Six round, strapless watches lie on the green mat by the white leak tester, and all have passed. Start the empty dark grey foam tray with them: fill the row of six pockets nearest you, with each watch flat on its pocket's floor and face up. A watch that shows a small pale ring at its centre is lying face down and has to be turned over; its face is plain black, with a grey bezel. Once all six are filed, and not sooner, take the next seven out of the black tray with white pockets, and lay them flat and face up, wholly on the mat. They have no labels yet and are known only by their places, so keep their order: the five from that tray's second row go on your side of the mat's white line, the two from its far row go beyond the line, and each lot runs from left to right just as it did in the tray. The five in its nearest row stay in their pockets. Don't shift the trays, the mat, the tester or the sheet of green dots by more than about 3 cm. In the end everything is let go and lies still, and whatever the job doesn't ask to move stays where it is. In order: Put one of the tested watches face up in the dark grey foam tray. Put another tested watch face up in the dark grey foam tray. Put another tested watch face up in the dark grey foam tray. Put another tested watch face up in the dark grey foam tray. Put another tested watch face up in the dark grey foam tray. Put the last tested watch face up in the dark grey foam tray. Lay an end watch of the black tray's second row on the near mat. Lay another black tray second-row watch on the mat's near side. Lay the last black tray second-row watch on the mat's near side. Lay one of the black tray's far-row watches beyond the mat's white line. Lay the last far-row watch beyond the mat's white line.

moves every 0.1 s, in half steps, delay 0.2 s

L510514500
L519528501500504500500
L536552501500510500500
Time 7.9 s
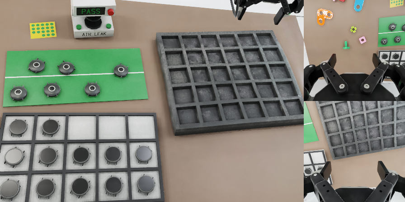C558 R582629389500600500600500497088e599574271 L382627381497599510600503507088e396574257

L550570501497518500500
L547564499497520500500
L548568497497524500482
L549570500500526500482
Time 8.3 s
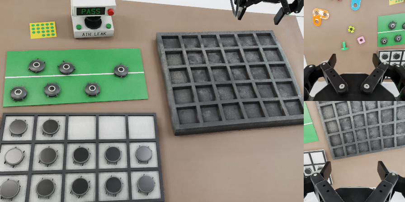C558 R582629389500600500600500497088e599574271 L387635382497600508600503502088e397574257

L553576501498528499484
L542558500498522499500
L544560499498522499500
L548564502498524499500
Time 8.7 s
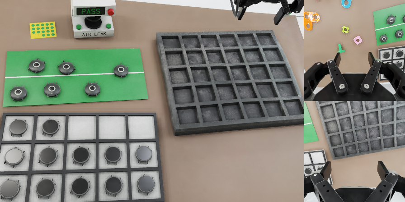C558 R582629389500600500600500497088e599574271 L394645381497600507599503490070e397575257

L555576502498528499500
L545562502500522497500
L545564502500524497500
L548566502498526496500
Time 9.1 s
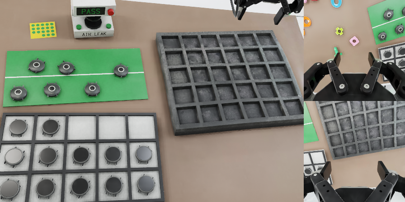C558 R582629389500600500600500497088e599574271 L400655381497600506598504479070e398575258

L556576500497528498500
L548560502498522496500
L549564503498522496500
L551568504498524496500
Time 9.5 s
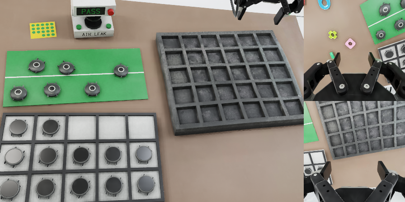C558 R582629389500600500600500497088e599574271 L406665381497600505595504468070e399575260

L558576501498528496500
L548562502498522496500
L549564500498522496500
L549568500498524496500
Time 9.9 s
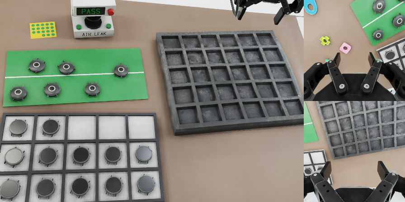C558 R582629389500600500600500497088e599574271 L412674381498600503591504458070e400576264

L554576499498526496500
L547562499498522496500
L544558499496520495500
L539552500498518496500
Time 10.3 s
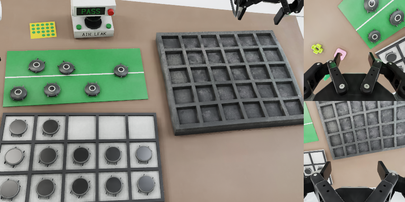C558 R582629389500600500600500497088e599574271 L418684381498600502585503448070e402577268

L536548501498518496500
L534544500498516496500
L530534499498512496500
L524528500501510496500
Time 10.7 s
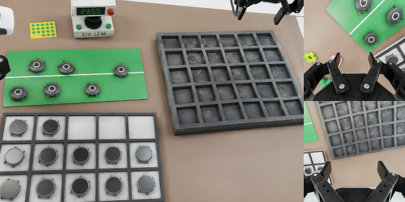C558 R582629389500600500600500497088e599574271 L422691380498600501581502441070e403578271

L522524501501506496500
L520522499501506496500
L521522498501506496500
L521522498501506496500
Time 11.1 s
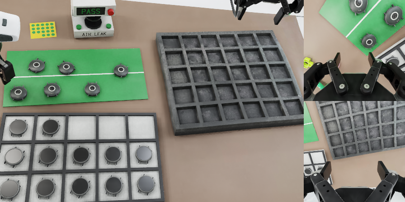C558 R582629389500600500600500497088e599574271 L423695380498600501579502439070e404579273

L521522498501504496500
L518518498
L517514500
L514508500
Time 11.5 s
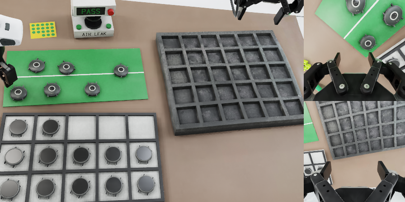C558 R582629389500600500600500497088e599574271 L425697380498600501579502438070e404579274

L513506502
L513504502
L513504502
L512506501
L507504500
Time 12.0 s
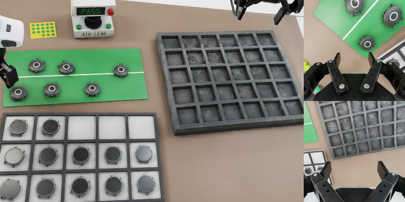C558 R582629389500600500600500497088e599574271 L425698380499600501578501438070e404579274

L503504500
hold
hold
hold
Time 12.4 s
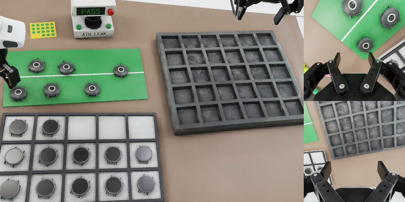C558 R582629389500600500600500497088e599574271 L426698380500600501578501437070e405579275

hold
L513504495
L528508488
L543522481
L553536476
L540546482
L525554488
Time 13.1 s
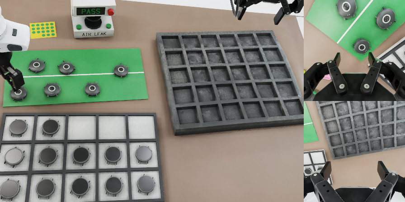C558 R582629389500600500600500497088e599574271 L431701378501600501576500436070e405580275

L510548497
L500540500
L499524502
L499512502
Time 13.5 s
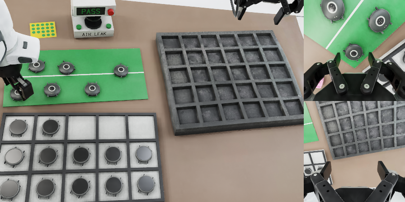C558 R582629389500600500600500497088e599574271 L435708376501600501576500435070e407581277

L499504502
hold
hold
hold
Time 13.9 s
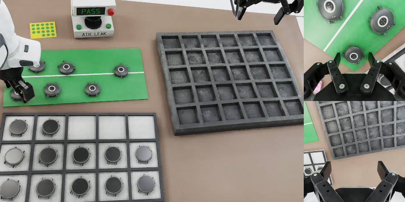C558 R582629389500600500600500497088e599574271 L435710376501600501576500435070e407581279

hold
hold
L499500502500498503460
L499500502500500503460
L499500502500502503460
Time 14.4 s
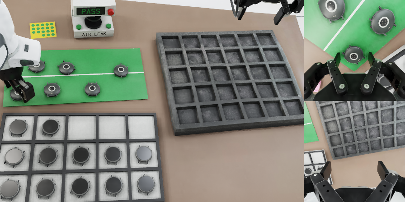C558 R582629389500600500600500497088e599574271 L435710376501600501578500438069e407581279

L497500500500502503460
R488508496498502503500 L497500500500502503460
R473516493497502508500 L497500500499502502460
R458524490492506519500 L499484502500502500460
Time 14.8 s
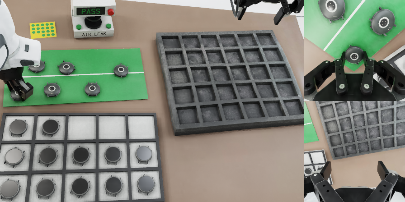C558 R582629389500600500600500497088e599574272 L435710376500600501578500437046e407581279

R449528486488510528500 L499468502
R444532485484514537482 L512440501500500493490
R444532485480518542482 L523414499502500484490
R465524487485514531483 L522422493499500484490
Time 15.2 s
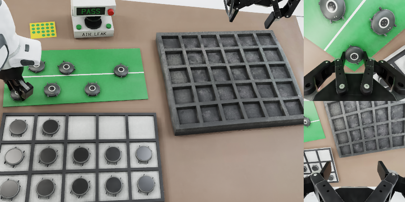C558 R575632388488599496599511494087e599574273 L435709377500600502578501437046e407581278

R466524486483514532500 L536416487501502471490
R457522482482516536500 L550416484500504458490
R464516485484512530500 L540434484501506464490
R463520484483514532500 L543434484502506462490
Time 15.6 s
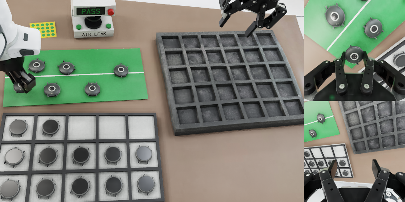C558 R568636387471595490595528486070e599575275 L441699378511599503579493439046e406579274

R457520482482514536500 L554432482501504457490
R465516483484512530500 L545444481501504464490
R464518482483512532500 L553440481503506461490
R457518482481514538500 L563434481505506455490
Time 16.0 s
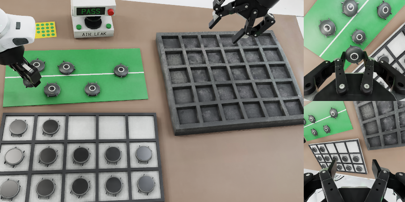C558 R562640385455588485589541478070e600575276 L448692378528596504576480438046e405578271

R464514485485512531500 L550442481505506462490
R463518484484512533500 L553438481506506460490
R457518484484512537500 L560434481508504454490
R466512486487510532500 L550442481506504460490
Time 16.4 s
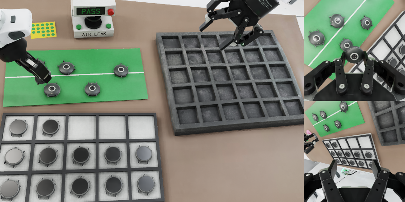C558 R556643384442579481580552469070e600576278 L456686378544589505572468438046e405577269

R465518487486510534500 L554440482507504459490
R459518488485512538500 L563434483508504454490
R466514489490510532500 L552442485508504461490
R465516487487510535500 L556440486509504460490
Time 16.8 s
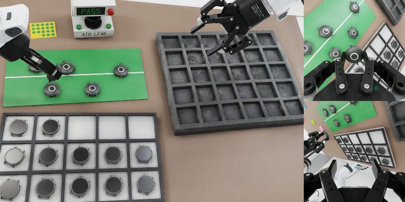C558 R549645382428566479568561459070e601576279 L466679377561579506564455438046e405577267

R459516488487512540500 L566434486511504454490
R468510490490510532500 L552442488510504461490
R466516489489512534500 L559440490512502459490
R459514488488514538500 L567436491511502454490
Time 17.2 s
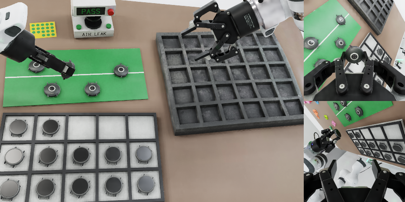C558 R542648380417552479555568451070e601577281 L475674376575566507555445436046e405577267

R467508491490510532500 L555446492510502461490
R464514489489510534500 L561446494512502459490
R455512488487512540500 L567444498512500452490
R462506488489510534500 L558454501512500459490
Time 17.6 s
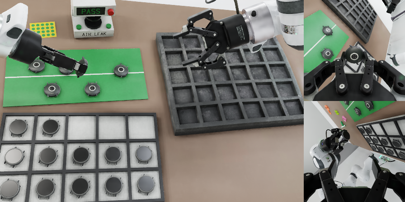C558 R537650380409538481542571443070e601577283 L484668375585552508544438435046e405577268

R458510487487510535500 L563458505512500459490
R452508488487512540500 L573454507512498455490
R461502490491510533500 L559458510512498462490
R453506487490510532500 L565458512513498458490
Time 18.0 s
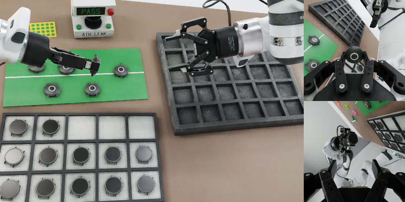C558 R530652379403520485525572436070e600579286 L493662373593535509531431434046e406578269

R449504489491510530500 L567454516514498456490
R454500489493508527500 L558456519513498460490
R455500491496506519500 L555462522511498466490
R460496491499504512500 L550462526512496469490
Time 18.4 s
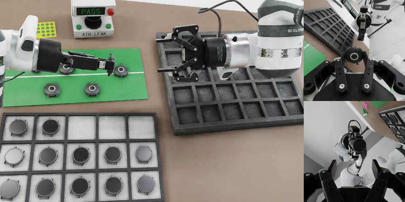C558 R523654377401506488512571430070e599580288 L503659372598518508519428433046e407579273

R465492495501502508500 L546462528512496472490
R469492495504502505500 L542466527512494476490
R477494498502504504500 L532470527511494481490
R480496501503504502500 L526470528512494484490
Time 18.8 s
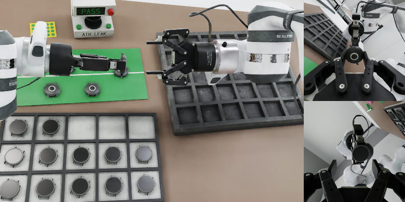C558 R518654376401502488510570429070e598580289 L509657372599508508511427433046e409581276

R483498503503504502500 L523472526512494486490
R482498505503504502500 L523472526511494488490
R482498505503506502500 L525474527511494488490
R479500505503506502500 L525476527511494488490
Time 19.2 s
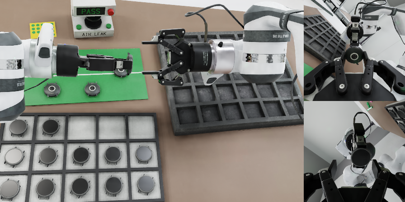C558 R516653375401501488510570429070e597580289 L512656372600505508509426433046e410581278

R482500505503506502500 L522478528511494491490
R486500502 L516478529511494491490
R490502503 L511478530511492491490
R495502504 L508480527511492491490
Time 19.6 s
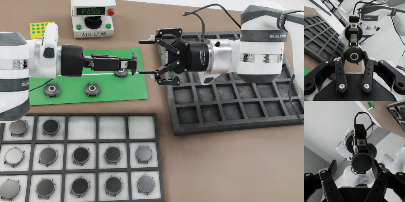C558 R514653375401501488509570429070e597580289 L515656372600504507508426433046e411582279

R495502504 L508480527510492492490
R495502504 L506480526510492492490
R496502502 L506480526510492492490
L507484522509494494490
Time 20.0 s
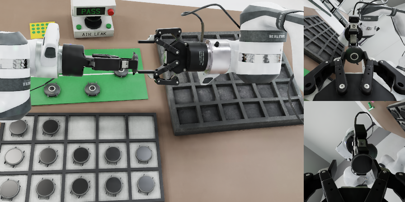C558 R513653376401500489508570429070e597580289 L515655373600503508508427432046e411582279

L504492515505496496490
L503496510
L502500504
L500500500
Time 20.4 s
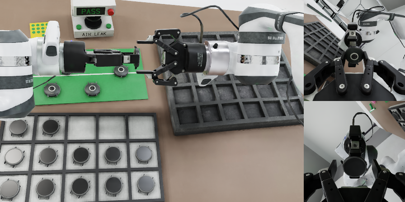C558 R513654376400500490507571430070e597580289 L516653375599500511508429430046e411582280

hold
hold
hold
R504496498500500500460
R504496498500500500460
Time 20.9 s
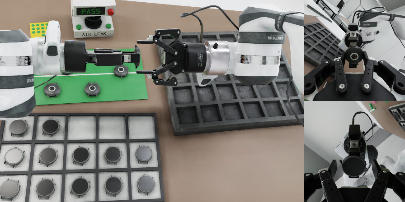C558 R513654376400500490507571430070e597580289 L516653376599500511508429430046e411583280

R502496497500498500460
R502496497500498500460
R502496494501498498460
R501496496501498498460
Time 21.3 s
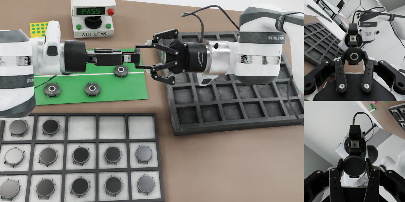C558 R513654376400500491507571430047e597580289 L516653376599500511508429430046e411583280

R501496496501498498460 L498498499500500500524
R501496496 L497498498500500500524
R518498495 L481500496500500500524
R534498497 L465500495500500500518
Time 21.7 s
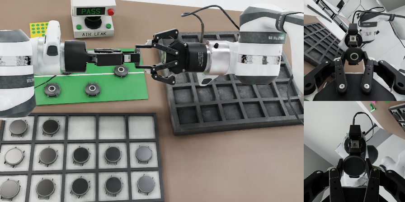C558 R513653376400500491507571430047e597580289 L516653376599500511508429430053e411583280

R562506499499498494490 L449506496500500510506
R585510501499498492490 L436510494498502520500
R580510500497498490490 L440510487498502523500
R586512499497498483490 L448510488495504528500
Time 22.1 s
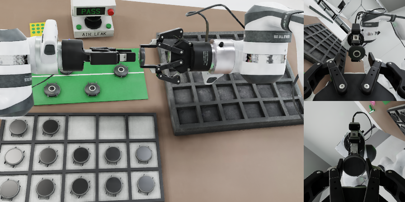C558 R519654377401503490509572431047e598580288 L512654377599502512510430429070e410582280

R587516498497498476490 L456516486494504533500
R593516497496498470490 L459522488492504536500
R569510500497500476490 L465516490493502527500
R571514503497502473490 L472518495492502529500
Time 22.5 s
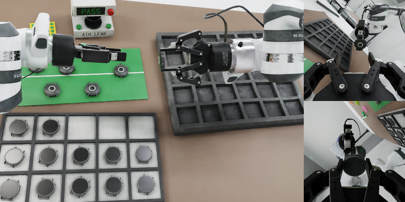C558 R533656377401513490517572433047e601579286 L507657378598517512520432430070e409581277

R574522506497502469490 L474524499493502531500
R587528505498502464490 L475530504494502537500
R569520507497502473490 L480518503495502528500
R572518509497502473490 L484518506494502530500
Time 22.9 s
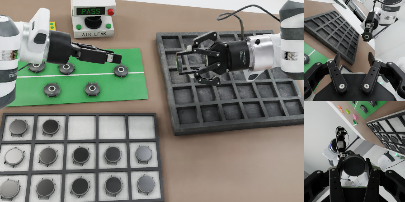C558 R544659376404527490527570434047e603577282 L504661379594531512530434431070e409580275

R578522511498502472490 L483524507493502531500
R588526513498502464490 L482528512492502536500
R570518515498502474490 L486520510493502527500
R572516516497502473490 L486524512495502528500
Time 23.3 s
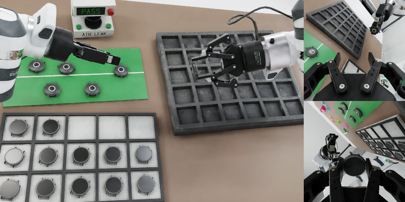C558 R555662376409541491536566434047e604576278 L502664380589544511539438432070e410580274

R578520514499502470490 L485532514494502533500
R592526516498502464490 L485540518492500536500
R570518515498502474490 L489532519493500527500
R573516515497504473490 L491536523493500527500
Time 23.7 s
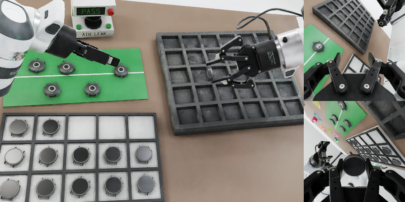C558 R566665376416554492546561436047e605575276 L501667381582557510548443433070e410580274

R580522515499502470490 L490542525493500531500
R593528514498502464490 L488548528492500536500
R571518513498504474490 L492538526495500528500
R574518513498504474490 L492540526494498530500
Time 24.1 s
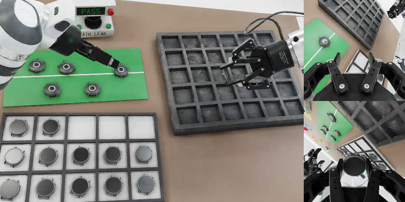C558 R578668377425565493554555437047e606575275 L500671382573568509555449434070e412581276

R581522513499504470490 L489544526494498533500
R594528512498504464490 L488546528494498537500
R571518513498504474490 L490538525495498528500
R574518513498504474490 L490540525494498530500
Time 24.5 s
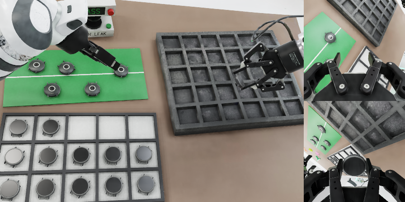C558 R589672377435576494561548437047e606575274 L499675384563578508562457434070e414582278

R581522513498504472490 L486544527494498533500
R594528512500504466490 L483548527494498537500
R572520512498504474490 L487538522494498530500
R574522510498504474490 L488540521493498531500
